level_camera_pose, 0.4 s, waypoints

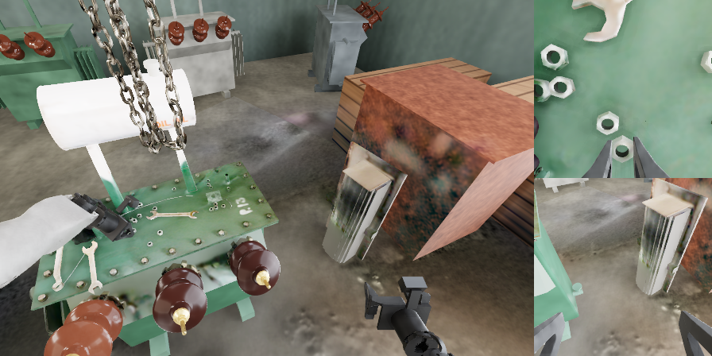R 294 635 281, -2 39 92, 100 2 1, 89. L -460 753 515, 21 94 27, 82 -1 -58, 16. Base. Camera 775, 1 69 72, 100 -1 0
R574659320498539592600502501089 L385688379521594527582499442016 B500500500

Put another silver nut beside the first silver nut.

L384682381520593530582500443000
